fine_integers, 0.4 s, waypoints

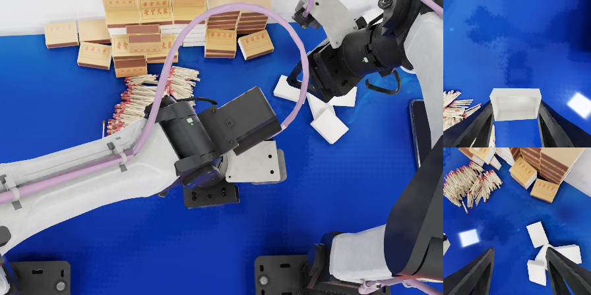R 291 -204 130, 14 46 -88, 66 -70 -26, 56. L 147 -75 90, 4 -25 -97, -100 -8 -2, 47. Camera -2 0 852, 24 -10 -97, -3 -99 10
29128,-20411,12998,-25490,-9333,-4109,5585,14674,-7480,8989,21769,-20126,3030,4735

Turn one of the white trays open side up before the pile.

30212,-22373,7948,-26032,-15930,-2229,5470,13281,-7639,4411,22298,-22188,-68,4242
